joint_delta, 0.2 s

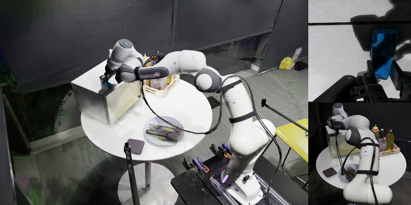R joints 6 44 36 -65 -34 133 16, 770 410 274, 47 25 -84, -46 89 1, 26. Camera -372 732 1031, 67 -39 -63, -50 -86 0

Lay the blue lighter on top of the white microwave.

R499498499502499499499474
